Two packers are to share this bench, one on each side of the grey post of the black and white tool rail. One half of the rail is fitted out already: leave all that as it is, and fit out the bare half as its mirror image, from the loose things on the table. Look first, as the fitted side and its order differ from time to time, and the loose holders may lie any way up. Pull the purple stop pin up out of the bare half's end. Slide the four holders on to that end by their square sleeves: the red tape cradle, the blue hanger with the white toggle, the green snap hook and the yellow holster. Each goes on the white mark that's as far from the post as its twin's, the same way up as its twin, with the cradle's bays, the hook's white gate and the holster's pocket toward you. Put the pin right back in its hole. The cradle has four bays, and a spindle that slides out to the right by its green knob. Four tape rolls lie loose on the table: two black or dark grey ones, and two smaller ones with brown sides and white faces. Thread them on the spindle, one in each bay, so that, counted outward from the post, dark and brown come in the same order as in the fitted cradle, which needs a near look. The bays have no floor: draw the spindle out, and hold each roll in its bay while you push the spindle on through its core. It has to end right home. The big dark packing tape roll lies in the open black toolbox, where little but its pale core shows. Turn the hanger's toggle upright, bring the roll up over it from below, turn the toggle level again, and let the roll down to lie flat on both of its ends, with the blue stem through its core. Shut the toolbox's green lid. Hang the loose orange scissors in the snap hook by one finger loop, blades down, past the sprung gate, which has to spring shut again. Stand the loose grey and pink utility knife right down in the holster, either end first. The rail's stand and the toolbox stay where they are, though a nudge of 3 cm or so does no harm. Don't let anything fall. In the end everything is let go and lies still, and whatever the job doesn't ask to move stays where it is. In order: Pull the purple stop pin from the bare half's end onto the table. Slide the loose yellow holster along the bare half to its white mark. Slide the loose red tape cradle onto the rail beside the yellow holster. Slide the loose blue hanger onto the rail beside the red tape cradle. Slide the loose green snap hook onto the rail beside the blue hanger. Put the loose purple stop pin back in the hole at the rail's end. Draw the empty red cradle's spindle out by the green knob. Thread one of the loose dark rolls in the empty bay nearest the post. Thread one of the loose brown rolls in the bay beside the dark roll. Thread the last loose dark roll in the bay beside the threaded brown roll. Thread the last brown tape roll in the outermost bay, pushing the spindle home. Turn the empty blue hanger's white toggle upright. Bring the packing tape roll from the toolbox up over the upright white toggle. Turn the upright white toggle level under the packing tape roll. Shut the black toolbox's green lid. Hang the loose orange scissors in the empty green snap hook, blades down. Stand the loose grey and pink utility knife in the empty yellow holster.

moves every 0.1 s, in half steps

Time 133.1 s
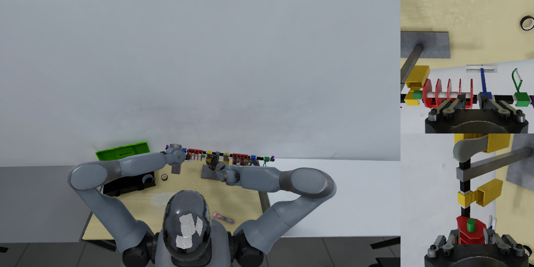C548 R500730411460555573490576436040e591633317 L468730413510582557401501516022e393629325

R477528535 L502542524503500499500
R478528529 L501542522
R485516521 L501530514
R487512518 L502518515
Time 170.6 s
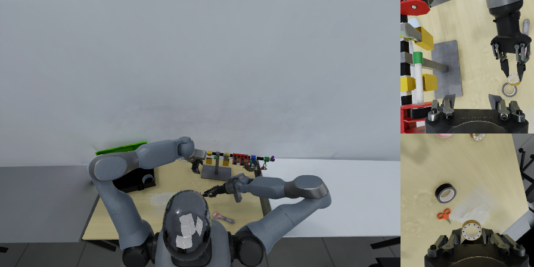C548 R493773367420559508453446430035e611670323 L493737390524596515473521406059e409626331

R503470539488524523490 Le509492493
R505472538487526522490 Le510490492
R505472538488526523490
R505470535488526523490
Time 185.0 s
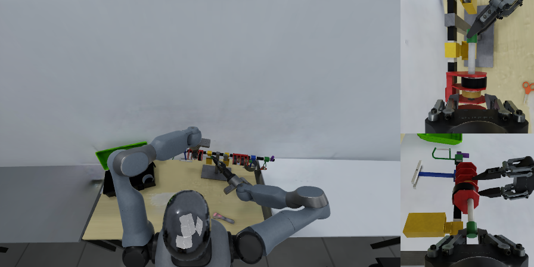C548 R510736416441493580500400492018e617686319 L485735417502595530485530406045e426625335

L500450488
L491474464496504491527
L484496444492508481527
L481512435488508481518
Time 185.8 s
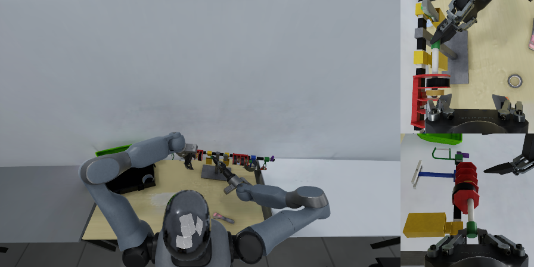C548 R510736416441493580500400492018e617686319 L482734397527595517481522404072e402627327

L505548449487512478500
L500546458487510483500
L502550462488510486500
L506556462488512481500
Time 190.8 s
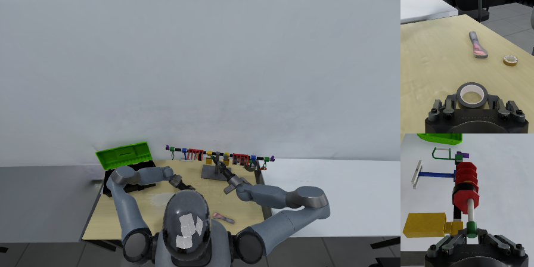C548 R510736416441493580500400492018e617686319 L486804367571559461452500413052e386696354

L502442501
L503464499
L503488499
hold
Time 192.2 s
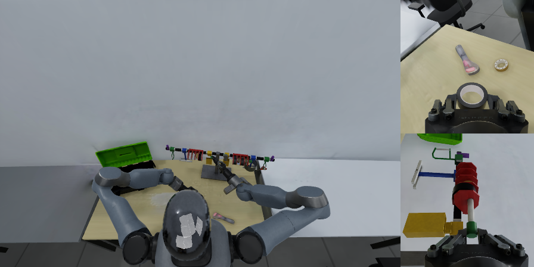C548 R510736416441493580500400492018e617686319 L490790358570565472436541435052e376684346

L521434489530518485490
L517432494532518486490
L512434507532516489490
L510438515533516492490
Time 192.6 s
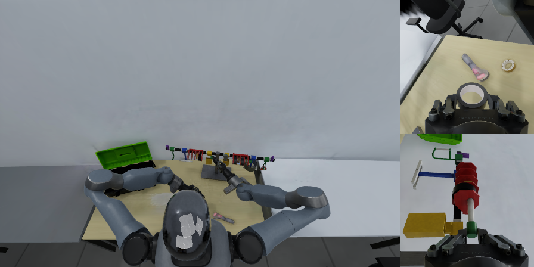C548 R510736416441493580500400492018e617686319 L492779359572565477433557452052e371681341

L509436524535514493490
L508434526535514493490
L505434526535516493490
L505434526534516494490e482492475
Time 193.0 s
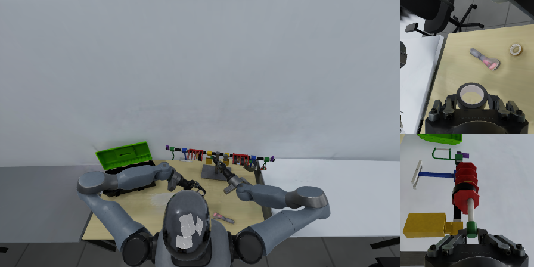C548 R510736416441493580500400492018e617686319 L493767365573567486432570476052e367676336

L503434530534516494490e484494476
L500434531534516494490
L497434536535516495490
L497432536534518497490
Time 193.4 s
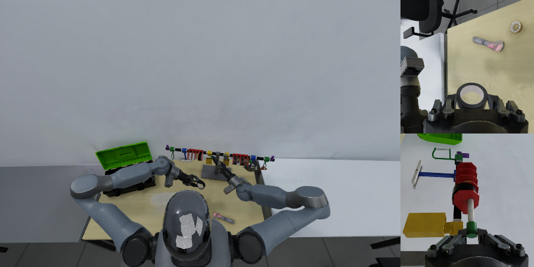C548 R510736416441493580500400492018e617686319 L493753372574567495433574506052e364674331

L494434538533518499490
L488434544533516499490
L484436546533516499490
L481436547534518502490
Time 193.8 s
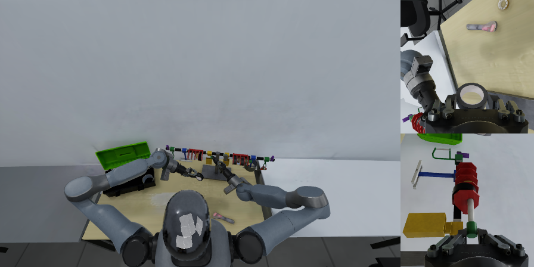C548 R510736416441493580500400492018e617686319 L490740381574568501436569533052e363670328

L476438551532518505490
L472440555532518505490e532394482
L466448561530520508490
L454452570530518513490
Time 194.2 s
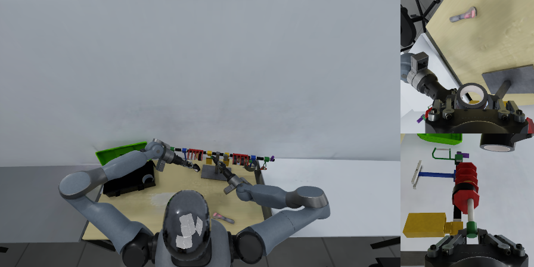C548 R510736416441493580500400492018e617686319 L485729391571570505441556558052e369654325

L463456574529514510490e540434491
L476460572527512505490e526462499
L487468553522510502490
L491470555522512502490
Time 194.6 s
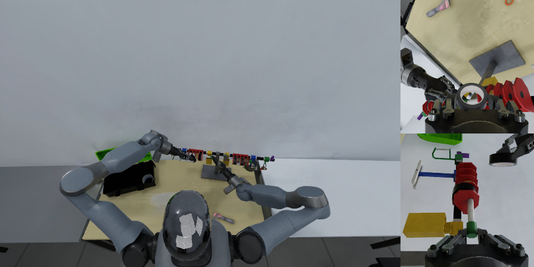C548 R510736416441493580500400492018e617686319 L481723402569572510444543571052e374646325

L496464561530516501490e529476510
L497476545519510500490e534464502
L495482536517512503490
L496480546525520505490
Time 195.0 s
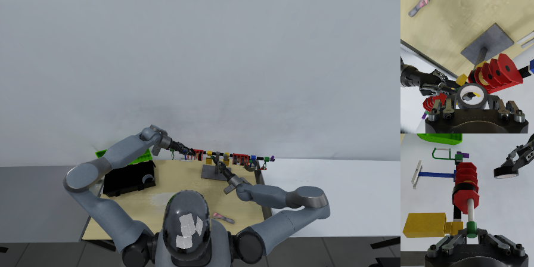C548 R510736416441493580500400492018e617686319 L480718412569571514455527585052e380642327

L499480544525526505490
L501488538523526504490e536484522
L503496530522528506490e539484521
L498502522520528510490
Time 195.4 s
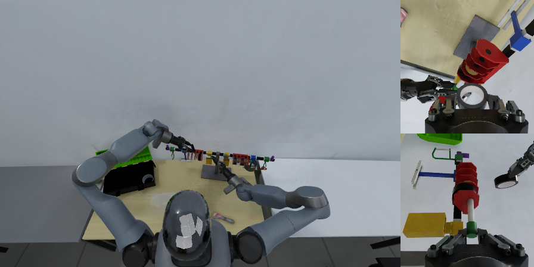C548 R510736416441493580500400492018e617686319 L481716419569572511474510596052e387640332

L500506516517530510490
L500512512516532512490
L501514505513528510490
L499514502509524508490
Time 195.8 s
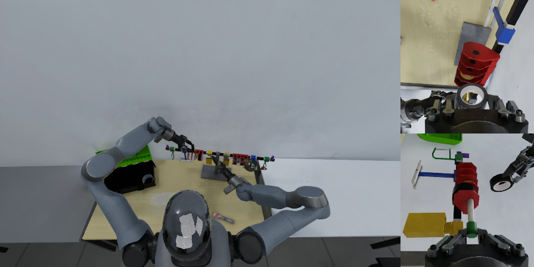C548 R510736416441493580500400492018e617686319 L481719419564576504495499600052e392640336

L498514499507520509490
L500512500505516508490
L498510499504514505490
L497510501504512505490
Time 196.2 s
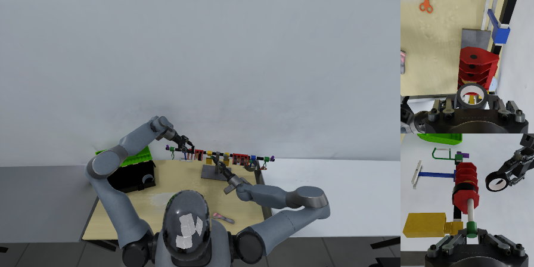C548 R510736416441493580500400492018e617686319 L481722419561580499508495600052e395641339

L498510499504514505490
L499510497504512505490
L499504502502506504490
hold
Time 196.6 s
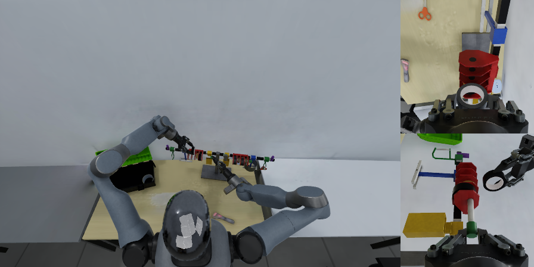C548 R510736416441493580500400492018e617686319 L481723418558581497515494599052e397641340

hold
hold
hold
L500508500
L500516500499500502490
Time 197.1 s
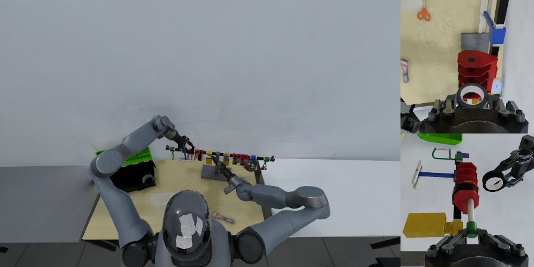C548 R510736416441493580500400492018e617686319 L481724419558581497515493599052e397641341

L499514497
L500510500
L500510500
L500514500
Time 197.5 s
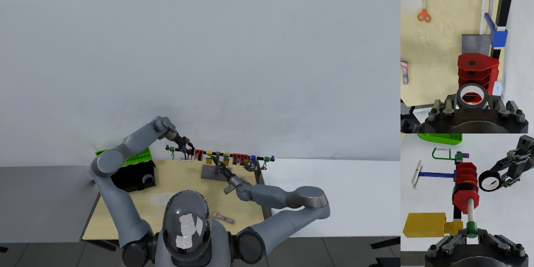C548 R510736416441493580500400492018e617686319 L481726419557582496515494599052e398641341

L500514500
L500514500
L500514500
L498508499
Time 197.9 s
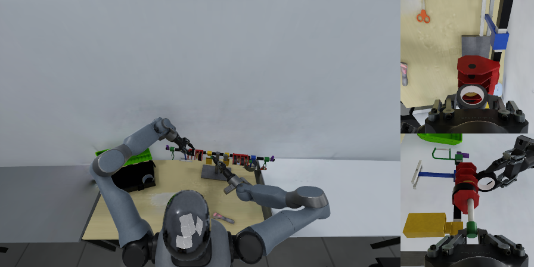C548 R510736416441493580500400492018e617686319 L481728419557582496515494599052e398642342

L498504499
hold
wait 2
L500510500
L500518500
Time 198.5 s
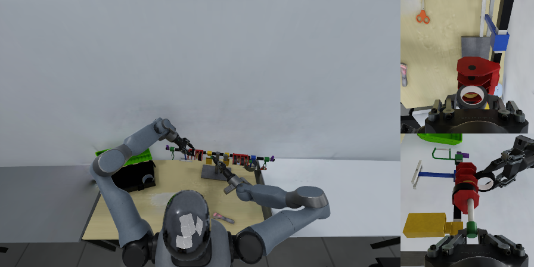C548 R510736416441493580500400492018e617686319 L481730419557582497515494599052e398643342

L500522500
L500518500
L500514500
L500512500
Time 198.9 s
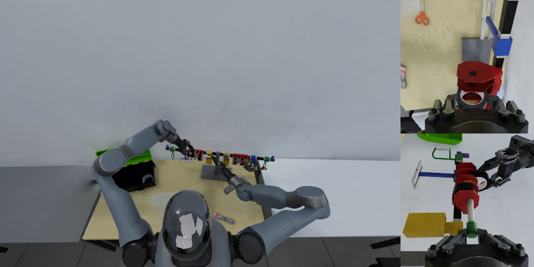C548 R510736416441493580500400492018e617686319 L481733419557582496515494599052e398644343

L500512500
L500512500
L500510500
L500506500
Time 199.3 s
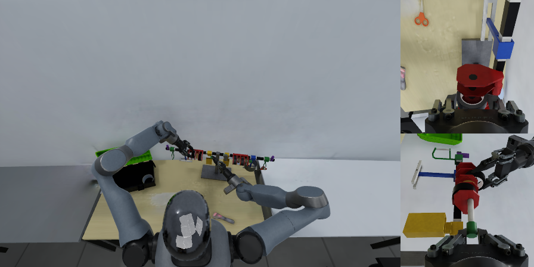C548 R510736416441493580500400492018e617686319 L481735419557582496515494599052e398645344

hold
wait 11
R493502500
R486502501
R485502502
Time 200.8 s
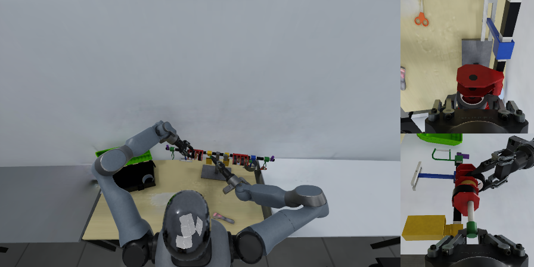C548 R508736417441493580500400492018e616686320 L481735419557582496515494599052e398645344

R485502502
R487502502
R490502501
R490502501
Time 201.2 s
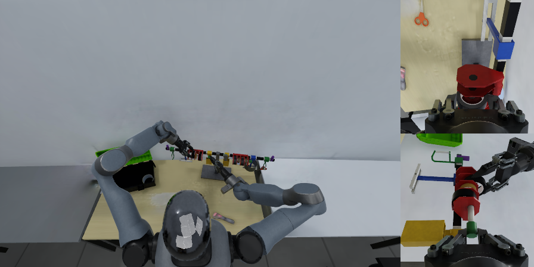C548 R506736417441493580500400492018e615686323 L481735419557582496515494599052e398645344

R490502501
R495502501
hold
hold
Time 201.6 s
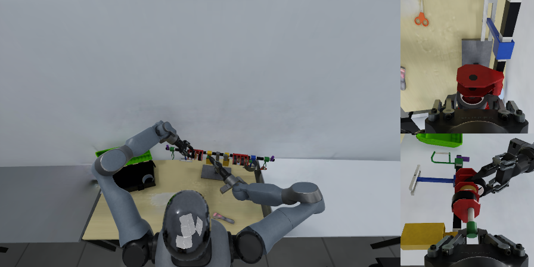C548 R505736417441493580500400492018e614687324 L481735419557582496515494599052e398645344

hold
R503502499500500500523 L500500500500500500514
R503502499500500500523 L500500500500500500512
R502500501500500500518 L500500500500500500509
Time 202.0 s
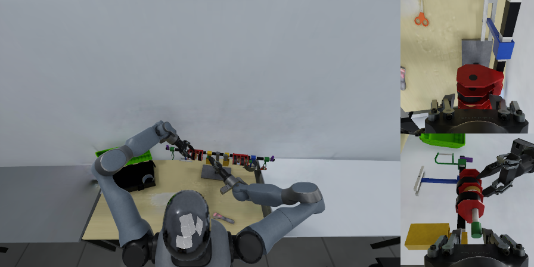C548 R505738417440495580499400494037e614687324 L481735419557582496515494599061e398645344

R501488503502500501505
R501486503
R502484504
R502484504
R515486486 L500482500
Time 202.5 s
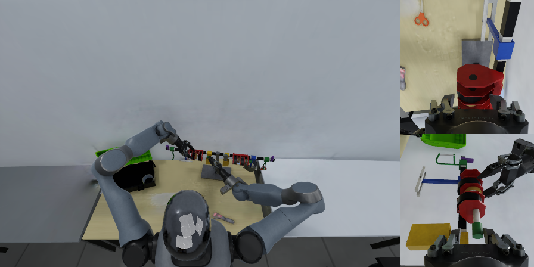C548 R504739417440496580499400494039e614687324 L481735419557582496515494599062e398645344

R528488468 L499464497500502500500
R534488459 L500450500
R534486459 L502448501504502498500
R515504455493494491517 L502468501
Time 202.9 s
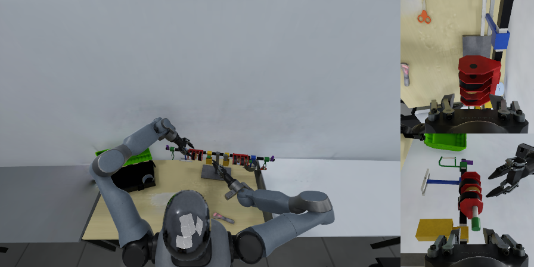C548 R511741407439499580497400496042e619687312 L481727418558582496517493598062e397642342

R497524450483488481517 L501486503
R490520450483486478511
R492522451483488478500
R491520453483488478500
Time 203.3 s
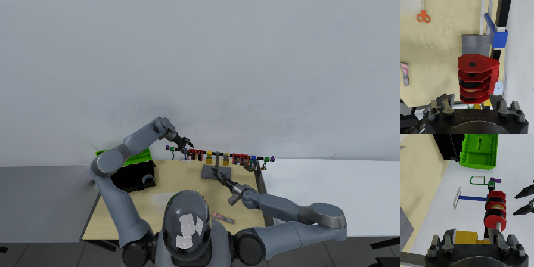C548 R510749397434520573481402510055e623686300 L481727418558581496517493598062e397642341

R489520452483486478500
R489520452483486478500
R488522453483486478500
R488522453483486478500
